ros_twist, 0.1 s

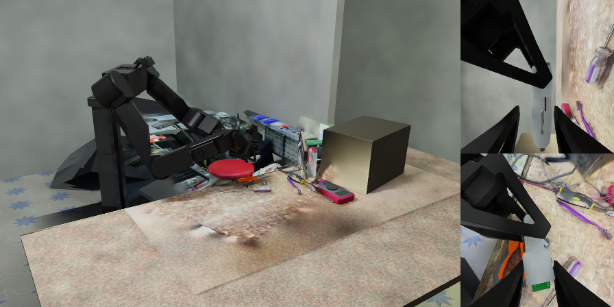R 560 -70 124, 51 42 -75, 76 -63 17, 33. L 584 -34 124, 36 -93 5, 6 -4 -100, 38. Camera 642 -1830 793, -9 93 -34, 100 10 0

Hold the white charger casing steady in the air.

right_twist: {linear: {x: 0.000, y: 0.000, z: 0.000}, angular: {x: 0.00, y: 0.00, z: 0.00}}
right_gripper: {position: 0.027}
left_twist: {linear: {x: -0.002, y: 0.006, z: -0.004}, angular: {x: -0.03, y: -0.05, z: 0.01}}
left_gripper: {position: 0.032}
